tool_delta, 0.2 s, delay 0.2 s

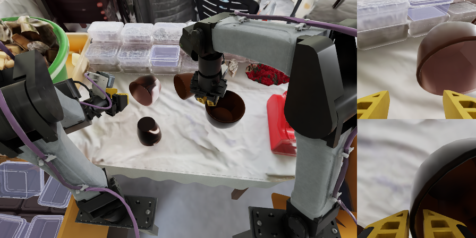R 73 467 391, 5 100 5, 91 -3 -41, 9. L -228 495 461, 50 36 79, 86 -5 -52, 46. Camera 570, -3 82 57, 100 4 0

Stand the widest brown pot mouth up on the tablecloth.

R482511499492491499491 L492500506497507505499
